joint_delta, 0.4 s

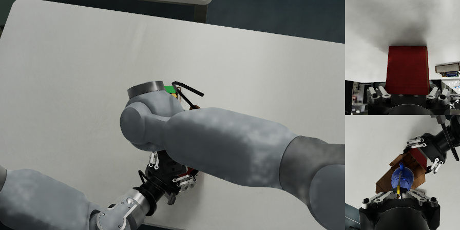R joints 75 79 -102 103 1 25 -57, 481 -57 223, 33 -20 -92, -21 94 -28, 6. L joints -28 -65 109 -117 93 30 56, 475 -58 74, 77 -49 -41, 53 85 -1, 79. Camera 104 -50 1204, 38 3 -92, 7 -100 0

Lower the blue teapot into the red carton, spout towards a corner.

R482510497506489474508494 L500500500500500500500493
